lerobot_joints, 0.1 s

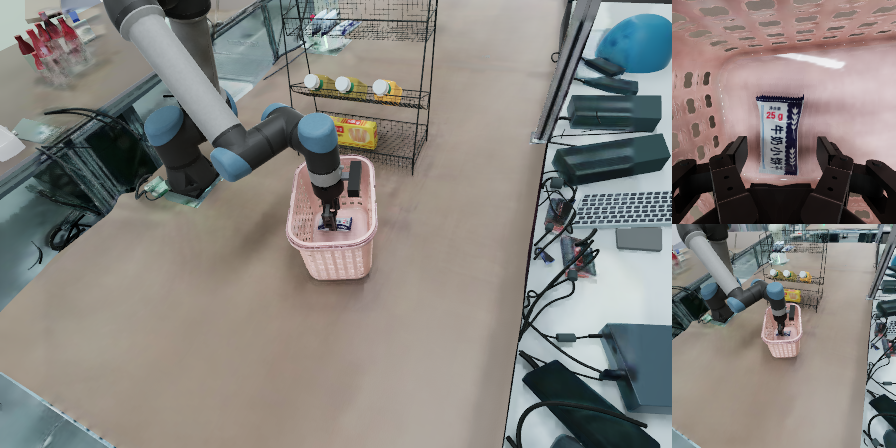R joints -200 -70 114 -130 -86 -38, 533 -36 54, -3 8 -100, 30 -95 -9, 62. Camera 883 -595 763, -35 56 -75, 90 42 -11
{"j1.pos": -200.2, "j2.pos": -70.5, "j3.pos": 113.8, "j4.pos": -130.1, "j5.pos": -86.3, "j6.pos": -38.1, "grip.pos": 73}

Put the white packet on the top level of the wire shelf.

{"j1.pos": -199.9, "j2.pos": -70.4, "j3.pos": 113.9, "j4.pos": -130.2, "j5.pos": -86.1, "j6.pos": -38.0, "grip.pos": 72}
